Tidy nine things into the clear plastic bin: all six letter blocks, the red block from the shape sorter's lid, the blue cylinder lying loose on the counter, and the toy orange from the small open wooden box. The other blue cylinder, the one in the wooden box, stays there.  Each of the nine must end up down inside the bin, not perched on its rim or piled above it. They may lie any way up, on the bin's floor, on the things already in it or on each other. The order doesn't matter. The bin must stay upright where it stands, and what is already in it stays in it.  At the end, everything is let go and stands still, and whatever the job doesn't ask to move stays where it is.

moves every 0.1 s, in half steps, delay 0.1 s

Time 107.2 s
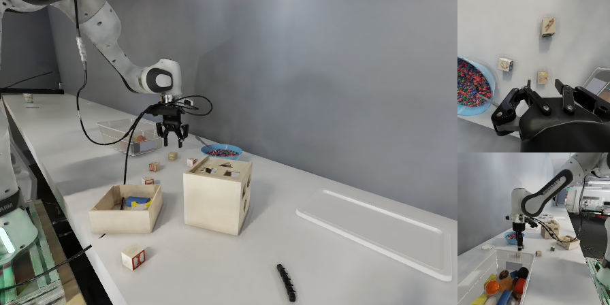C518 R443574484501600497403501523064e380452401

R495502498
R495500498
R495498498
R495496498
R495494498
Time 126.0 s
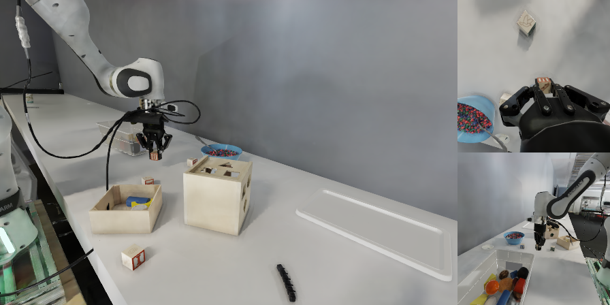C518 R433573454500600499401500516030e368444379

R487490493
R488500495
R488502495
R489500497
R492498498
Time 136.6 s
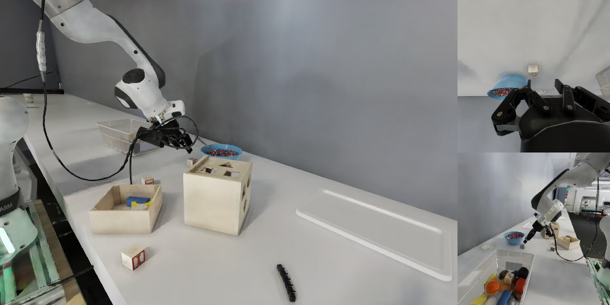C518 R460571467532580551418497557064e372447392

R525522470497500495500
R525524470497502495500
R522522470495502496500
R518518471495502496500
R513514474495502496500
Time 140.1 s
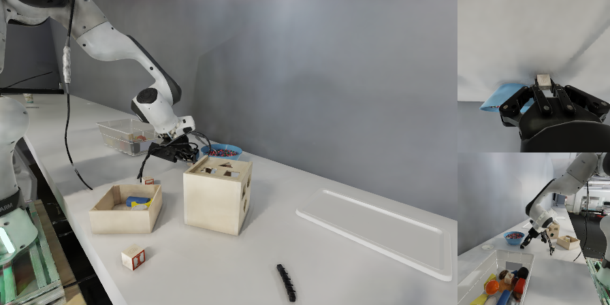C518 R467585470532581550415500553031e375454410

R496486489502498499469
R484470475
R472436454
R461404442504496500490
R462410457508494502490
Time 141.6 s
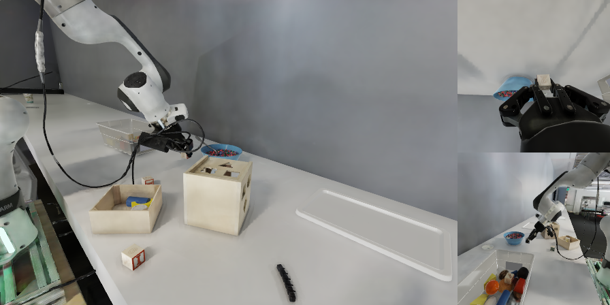C518 R462573462531580551415500552031e373446391

hold
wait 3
R492496507
R480490513
R458478528497500502490
R439466538493500504490
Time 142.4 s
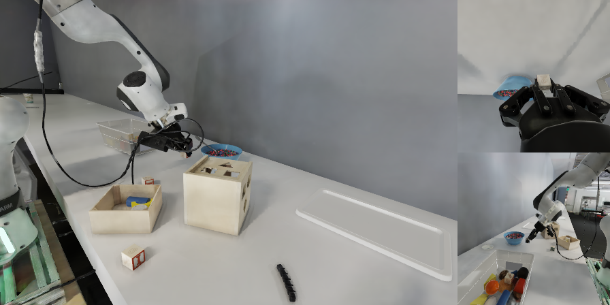C518 R462572462531580551415500552031e373446390

R429462544493502504490
R438468537
R444472527497502504490
R456480515498502505490
R449474519495504507490
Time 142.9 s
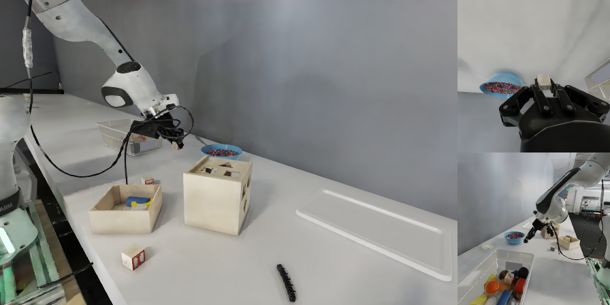C518 R452567470530583547415501552031e370444384

R437468526493504508490
R426462532490506508490
R416462533488506511490e442492466
R413464532484506513490
R418464530483508514490
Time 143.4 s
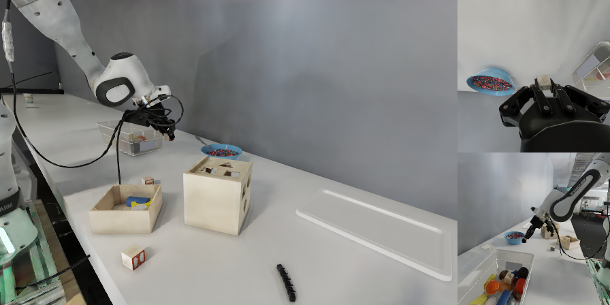C518 R440560479527586544414500552031e365443378

R427464529482508512490
R434464534482508512490
R437468539482508512490
R436470542482508512490
R436474545480506513490
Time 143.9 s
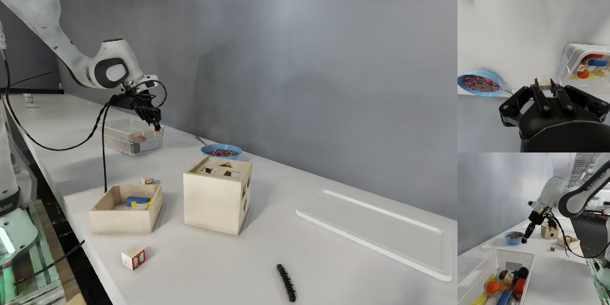C518 R422552486522591535416499554031e356442374

R435478548480506513490
R431484550480506513490
R429490553480506513490
R425500558479506516490
R421508564479506516490
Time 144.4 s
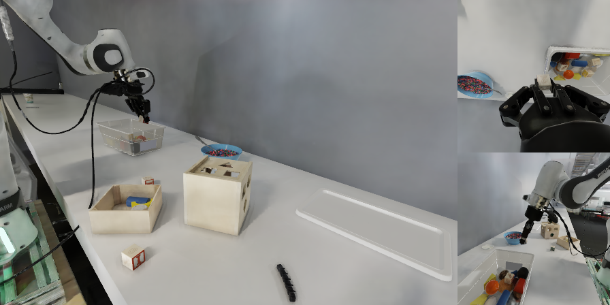C518 R408546494518595525417500556031e355443376

R422516569478504519490
R421520571478504519490
R419524572480504518490
R419526572480504518490
R416530572480504518490
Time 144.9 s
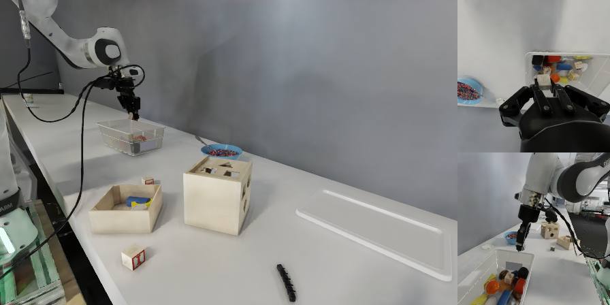C518 R394547503511598515419500558031e358444384

R416530572480504518490
R417534573481504515490
R416536574481504515490
R438532557486502512490
R438534557486502512490
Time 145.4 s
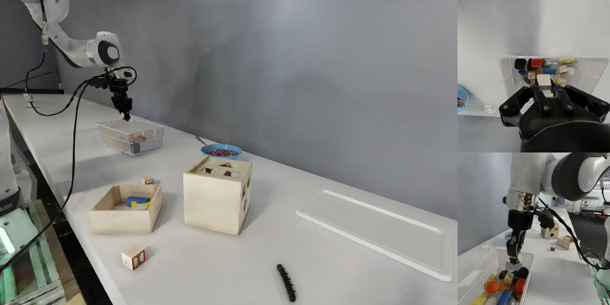C518 R379550513506600507419501559031e363446395

R438538557486504512490
R448532547488504511490
R442540548488502511490
R439546550488502511490
R437560551490502510490
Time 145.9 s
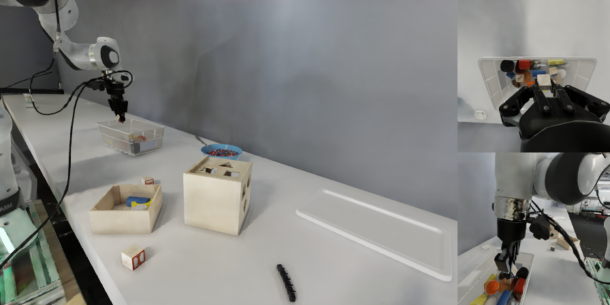C518 R371554520504600504420500560031e366450403

R439568550491502509490
R453560540492502507490
R464560534492502507490
R474556531495502507490
R478554526497502506490
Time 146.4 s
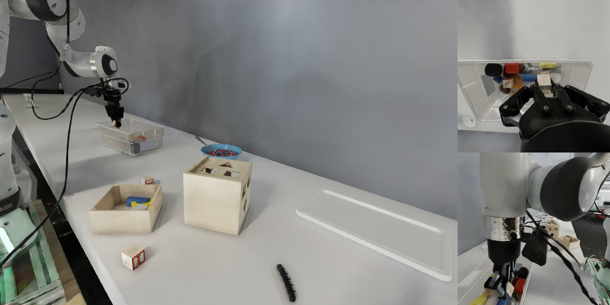C518 R364562525503600501420502560031e368454412

R481550524497502506490
R481544520497502506490
R484538516498502505490
R485534510
R488534507
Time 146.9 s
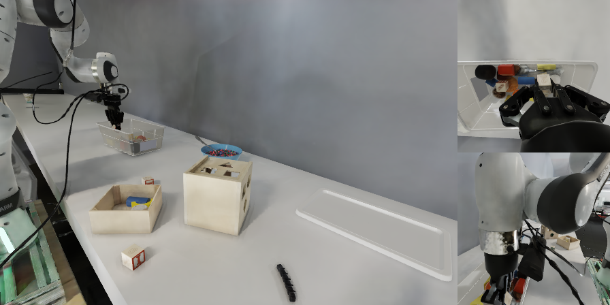C518 R362568527502600501420501560031e369457415

R488536502
R489538497
R489534497
R490528499
R491524500
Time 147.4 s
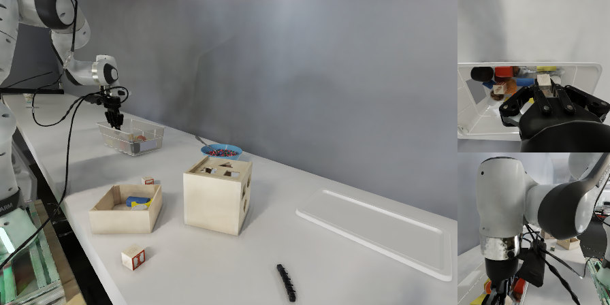C518 R361570526502600501420501560031e369457416

R492520502
R492520502
R492520502496502505514
R490518503497500504511
R493514504497500504511
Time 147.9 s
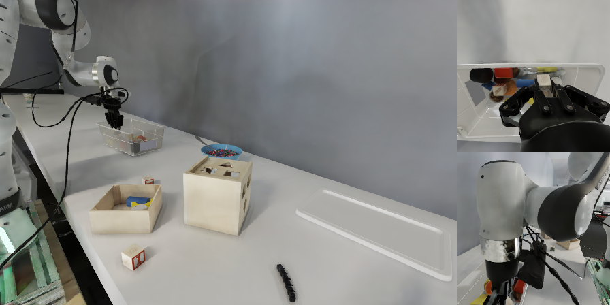C518 R361572526501600501420501560034e369457416

R494506506499500503505
R497500506
R498496505
R497494504
R498496501
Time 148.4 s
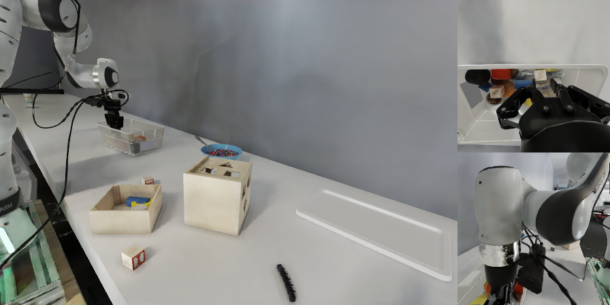C518 R361573527501600500420500560042e370458418

hold
R498500497
R498500497
R500500496
R500500496
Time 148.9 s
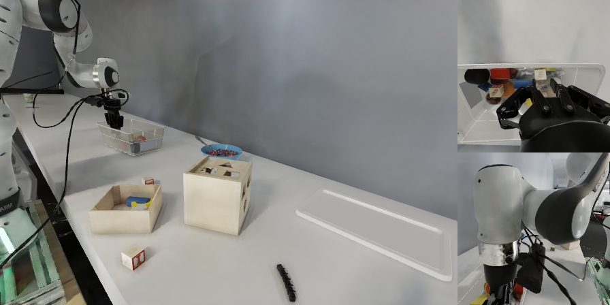C518 R360573527500600500420500561042e370458418

hold
hold
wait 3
R505464493
R509430488
R530398458
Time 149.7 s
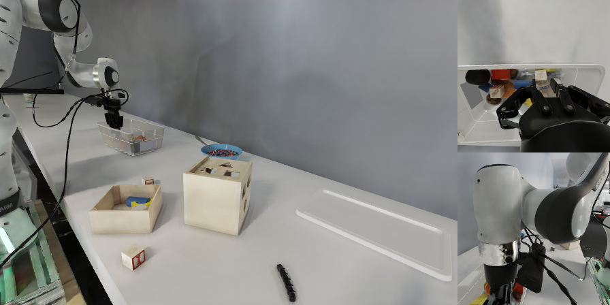C518 R360571526499600499421500561042e369457415

R551378431
R564396409501500497522
R568426396501502497522
R565460391501502497520
R562482390501502497510
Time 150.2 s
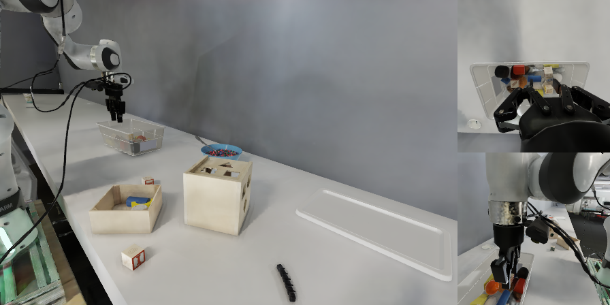C518 R369554516498600499421499561063e366450404

R563494392502502495500
R563496394502504495500
R562498397504504495500
R562500402506504494500
R562502402506506494500
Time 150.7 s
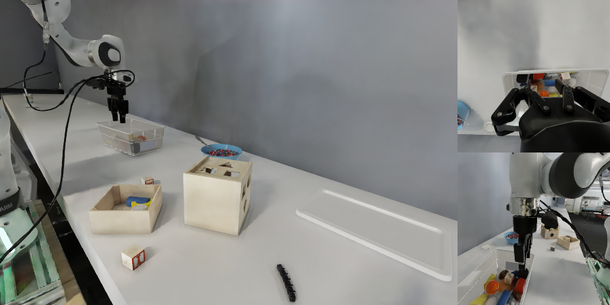C518 R379553502498600497422500563064e362446392

R564504401506506494500
R563504403506506494500
R563504403506506494500
R563506403506506494500
R561506404506506494500
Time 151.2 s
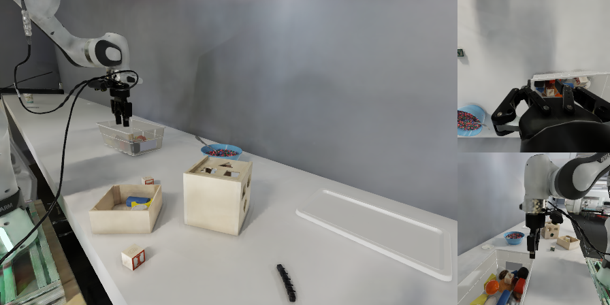C518 R390553485498600497425500566064e357443381

R561508404506506494500
R562510406506506494500
R562512406506506494500
R562512406506506494500
R560514407504506495500
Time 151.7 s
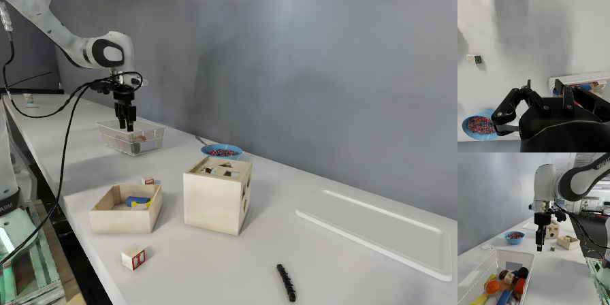C518 R401555469497600498427500569064e354443372

R559516408504506495500
R559516408505506493500
R560518410505506493500
R560518407505506493500
R562520406502506492500
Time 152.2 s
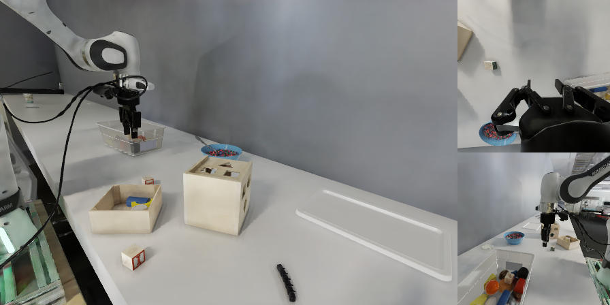C518 R411557455496600499431498572064e351443366

R564520405502504492500
R565522407501504490500
R565524407501504490500
R564526405501504490500
R561528409500502491500
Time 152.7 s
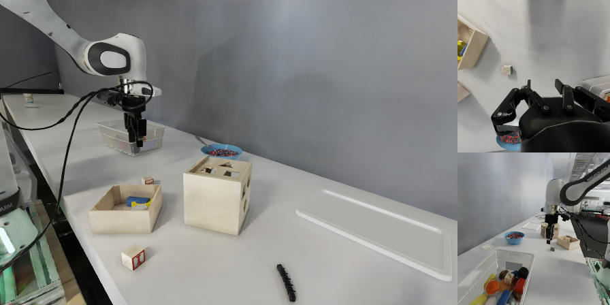C518 R421560442495600500433497574064e349443363

R558530411499502489500
R556534416499502489500
R550536422500500491500
R539530439500500491500
R535532448498500492500
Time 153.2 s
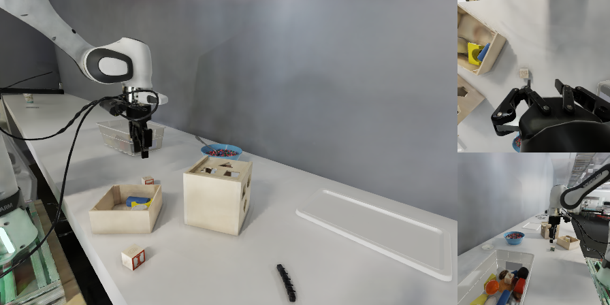C518 R430566427496600501435497576064e350443362

R531532457498498492500
R530534460498498492500
R529534461496498493500
R526530465496498493500
R522528470496498493500
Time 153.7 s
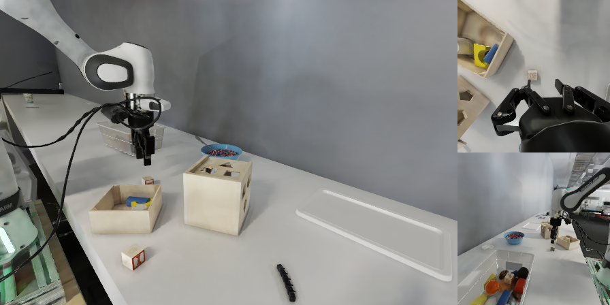C518 R433569423497600501436497577064e351443363

R521526472498498492500
R519526473498498492500
R519526473497498495500
R519524473497498495500
R517518477497498495500
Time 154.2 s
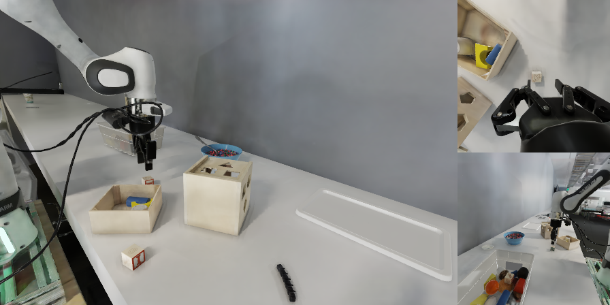C518 R435572420497600501436497577064e353443364

R514514481496498493500
R514512483498498492500
R512510484498498492500
R512510484498498492500
R508510486497498495500
